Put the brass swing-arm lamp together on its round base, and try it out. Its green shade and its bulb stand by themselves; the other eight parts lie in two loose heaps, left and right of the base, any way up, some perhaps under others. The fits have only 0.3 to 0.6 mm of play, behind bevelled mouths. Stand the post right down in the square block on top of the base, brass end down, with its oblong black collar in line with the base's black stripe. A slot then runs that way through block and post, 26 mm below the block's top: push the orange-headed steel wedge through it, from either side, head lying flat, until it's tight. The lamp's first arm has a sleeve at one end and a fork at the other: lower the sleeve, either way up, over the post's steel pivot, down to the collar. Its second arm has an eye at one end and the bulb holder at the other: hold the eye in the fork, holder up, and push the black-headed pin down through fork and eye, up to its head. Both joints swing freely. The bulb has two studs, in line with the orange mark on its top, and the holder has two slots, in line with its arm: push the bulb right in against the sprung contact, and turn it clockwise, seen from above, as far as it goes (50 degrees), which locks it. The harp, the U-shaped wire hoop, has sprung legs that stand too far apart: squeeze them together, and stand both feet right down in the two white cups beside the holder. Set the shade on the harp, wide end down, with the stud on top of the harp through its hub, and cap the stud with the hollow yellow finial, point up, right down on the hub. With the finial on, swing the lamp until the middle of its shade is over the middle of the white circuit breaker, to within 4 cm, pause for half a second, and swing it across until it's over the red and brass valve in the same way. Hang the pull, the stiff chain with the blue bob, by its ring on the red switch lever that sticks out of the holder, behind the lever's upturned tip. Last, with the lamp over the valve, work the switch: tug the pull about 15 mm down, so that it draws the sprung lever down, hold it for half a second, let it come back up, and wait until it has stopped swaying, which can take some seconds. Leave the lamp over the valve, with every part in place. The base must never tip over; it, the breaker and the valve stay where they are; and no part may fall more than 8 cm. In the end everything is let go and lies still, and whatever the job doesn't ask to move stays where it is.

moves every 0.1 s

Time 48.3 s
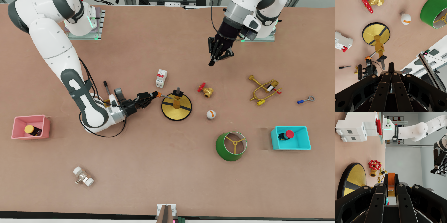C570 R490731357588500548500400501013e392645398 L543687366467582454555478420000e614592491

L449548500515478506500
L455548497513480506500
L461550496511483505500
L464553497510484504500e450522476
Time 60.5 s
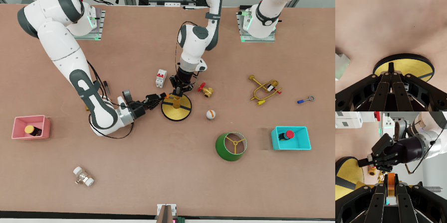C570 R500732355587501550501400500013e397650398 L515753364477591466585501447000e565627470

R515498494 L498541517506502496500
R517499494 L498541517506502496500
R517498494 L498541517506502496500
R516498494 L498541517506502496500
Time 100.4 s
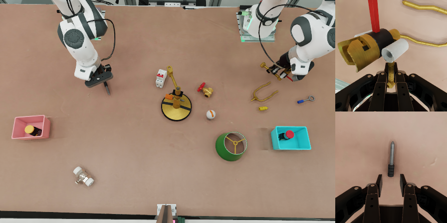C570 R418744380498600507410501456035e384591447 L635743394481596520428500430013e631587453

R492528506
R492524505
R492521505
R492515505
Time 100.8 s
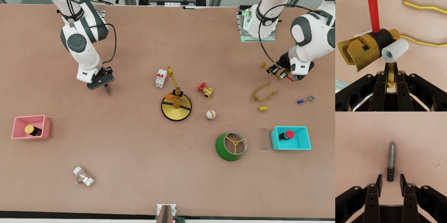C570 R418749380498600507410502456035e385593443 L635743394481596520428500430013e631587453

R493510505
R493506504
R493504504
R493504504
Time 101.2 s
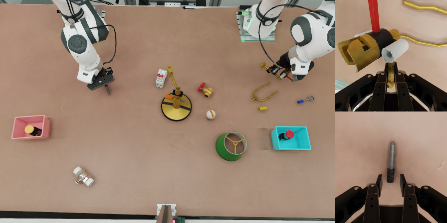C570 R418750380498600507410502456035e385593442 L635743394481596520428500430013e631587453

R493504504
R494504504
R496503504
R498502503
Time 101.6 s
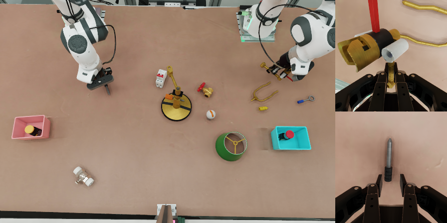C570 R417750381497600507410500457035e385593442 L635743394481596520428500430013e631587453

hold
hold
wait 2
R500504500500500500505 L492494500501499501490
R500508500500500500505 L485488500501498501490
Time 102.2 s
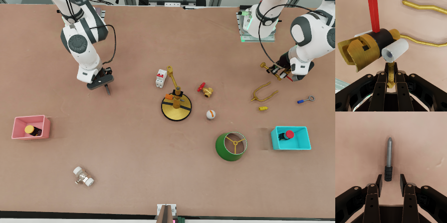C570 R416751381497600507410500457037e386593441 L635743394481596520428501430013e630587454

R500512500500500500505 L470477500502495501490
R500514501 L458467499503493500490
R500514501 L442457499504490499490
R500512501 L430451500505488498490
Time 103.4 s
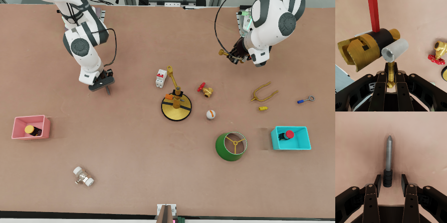C570 R416757382497600507410500457040e387596437 L574718400477592530464521409013e608591478

R501500498 L398479506516477503490
R501500498 L395481505519476504490
R501500498 L400483501519477505490
R501500498 L412483497518479506490
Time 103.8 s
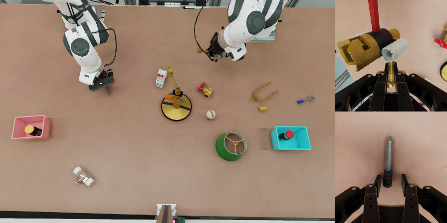C570 R416757382497600507410500457040e387596437 L549717404477591534487532406013e612590469

L434480492515485509490
L429475489518483512490
L422476489521480511490
L418482487523478507490
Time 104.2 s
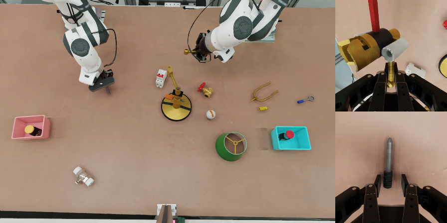C570 R416757382497600507410500457040e387596437 L532714402468587539502542409013e627590444

L416488487523478503490
L429490478520482501490
L444490469517485500490
L465490462512489501490
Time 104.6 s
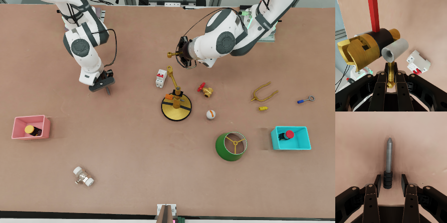C570 R416757382497600507410500457040e387596436 L513713398462580546517556419013e627600424

L482490461509493501490
L494491465507496502490
L499491470505497501490
L500492476504498501490
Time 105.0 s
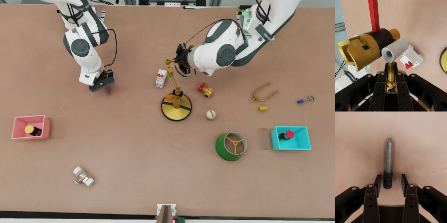C570 R416757382497600507410500457040e387596436 L512712389460578548521559422013e626604418

L499493480504499501490
L497493486504499502490
L495494490504499502490
L494495493504499502490
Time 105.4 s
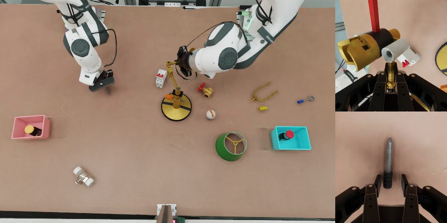C570 R416757382497600507410500457040e387596436 L513712387460578548521559422013e626605418

L494495494503499502490
L494495494503499502490
L494494493503499502490
L495495494503499501490
L496496496503499501490
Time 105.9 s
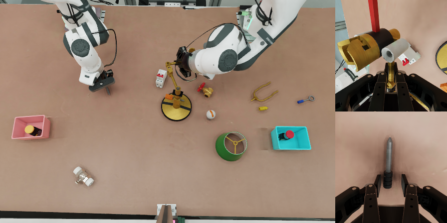C570 R416757382497600507410500457040e387596436 L512711385459577549521560423013e627606416

L497498498
hold
hold
L501499502
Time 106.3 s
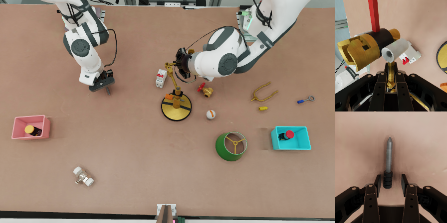C570 R416757382497600507410500457040e387596436 L511711385458576550521562424013e627607414

L501498502
L502498501
L503499500
L503499500
L504500499
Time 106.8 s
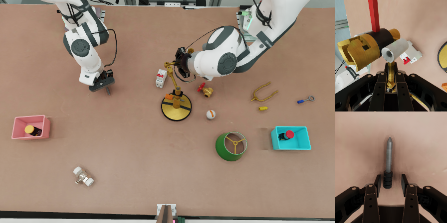C570 R416757382497600507410500457040e387596436 L511711385458575550520562424013e627607414

R500499500500500500460 L504500498
R500499500500500500460 L505500497498500499490
R500499500500500500461 L505499497
R500499500500500500477 L505499496
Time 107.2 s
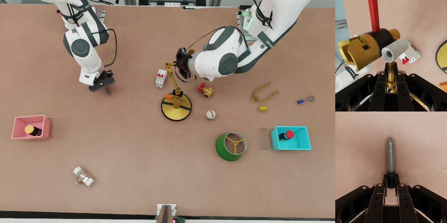C570 R416757382497600507410500457016e387596436 L512711384458576550521561424013e627607414

R500499500500500500483 L504499497
R500499500500500500483 L504499498
R500499500500500500483 L503499499
L502499500
L502499500
L502499500
R500495500 L502499500
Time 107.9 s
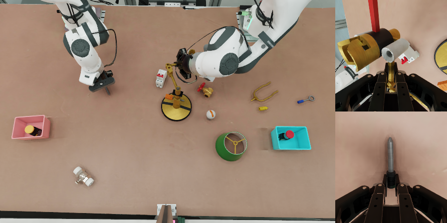C570 R416757382497600507410500457016e387596437 L512710383458576549521561424013e627607415

R500491500
R500484500 L502500499
R500478501 L502501497
R500474501 L503502496
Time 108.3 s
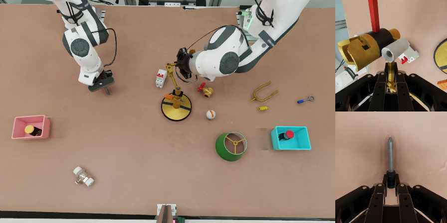C570 R416754381496600507410500457016e387595438 L513710383459577549521561423013e627606415

R501472502 L503502494
R501478504 L503502493
R502486505 L502501492
R502493506 L502500491
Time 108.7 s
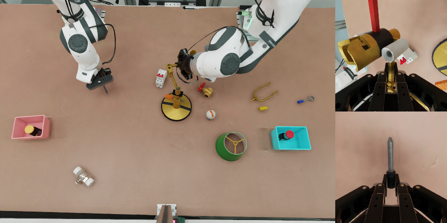C570 R416748380495600507410498456016e385593443 L514711382459577549522560423013e628607415

R501498507 L502500489
R501499508 L501499488
R501499508 L501499488
R501499507 L500500488
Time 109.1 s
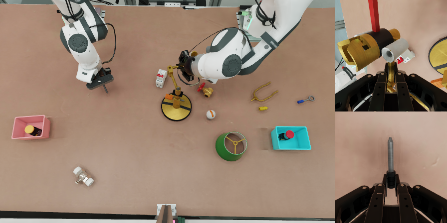C570 R416749381495600507410499457016e385592443 L515710380459577548522560423013e628607415

R501498505 L499500489
R500497502 L498501492
R499497500 L496501494
R499498499 L495501496
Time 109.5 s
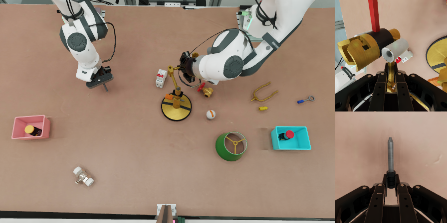C570 R416748382496600508410500457016e385592444 L516710379460578548523560423013e628607415

L495501496
L495501496
R501502499 L495501496
R501502499 L495501497
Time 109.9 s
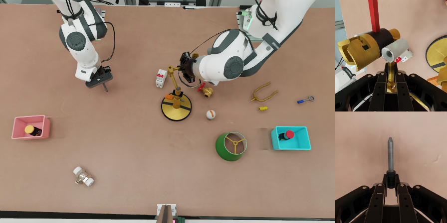C570 R416748382497600507410500457016e384592445 L516710378459577548522560423013e628607414

R501502499 L495502498
R501502499 L496502500
R501502499 L497501501
R501502499
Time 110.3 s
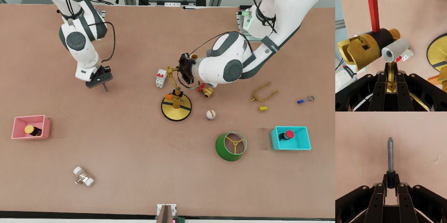C570 R416748382497600507410500457016e385592445 L514711377458576549521561423013e628609413

R501502499
R501502499
R501502499
R501502499
R501502499
R501502499
R501502499
R501502499
R501502499
R501502499
hold
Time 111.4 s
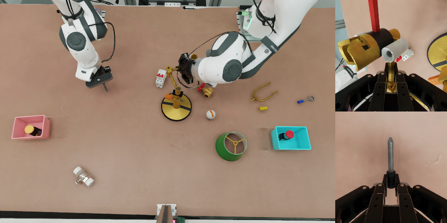C570 R416748382497600507410500457016e385592444 L514711377458576549521561423013e628609413

hold
hold
hold
hold
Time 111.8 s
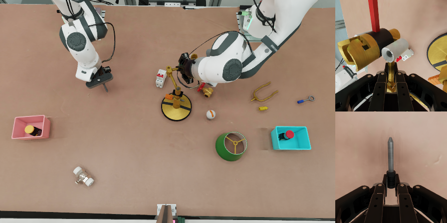C570 R416748382497600507410500457016e385592444 L514710378459577549521561423013e628608413

hold
hold
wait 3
R505495500498497501490 L499500498
R511490500497494500490 L498499497
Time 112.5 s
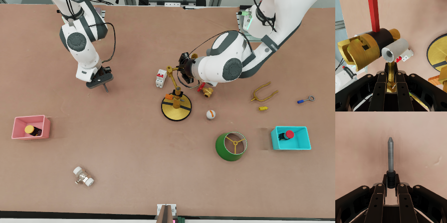C570 R417748382497600507410500456016e385592444 L515711378459577549521560423013e628608413

R523479499493488501490 L497498497
R530470497489482501490 L495498496
R538456496484474502490 L495498496
R541446496480470504490 L495498496
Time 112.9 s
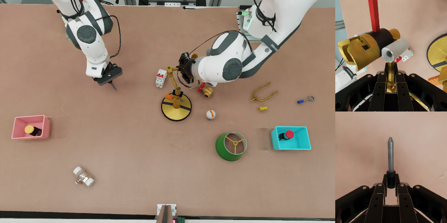C570 R428743380497600498420496440016e386591448 L515711378459577549521560423013e627608413

R541440497478467506490 L495498496
R540438498477467507490 L495497496
R537440499477468508490 L496498496
R533442499477469510490 L497499498
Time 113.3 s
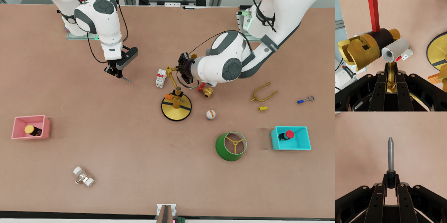C570 R445728379497597476446478418016e385588458 L514710377459577548521560423013e627608413

R530445498477470512490 L498499499
R530446497477470514490
R530447495477471516490
R530447493477471517490
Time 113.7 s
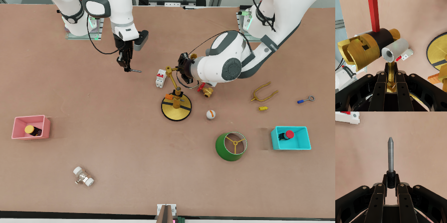C570 R457715379496590457479457412016e385587466 L514710377459577549521560423013e627608413

R530448492477473519490
R530448491476473520490
R529449491476473522490
R529450491476473523490
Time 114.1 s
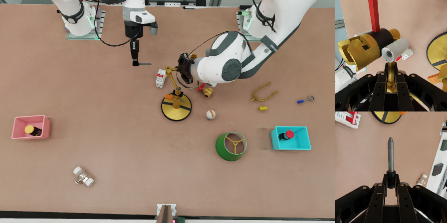C570 R468703378495578438513439422016e386587469 L514710377459577549521560423013e627609413

R529452490477475525490
R529454490477476526490
R531458490477477527490
R533462489478478528490
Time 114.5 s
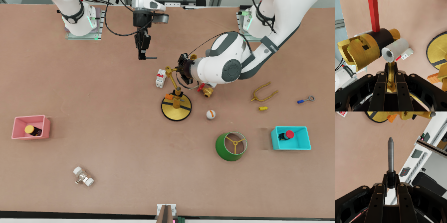C570 R476690378494562422547433443016e388587470 L514710377459577549521560423013e627609413

R534467489478480529490
R536469488479481530490
R536471489479483531490
R537472489479484531490
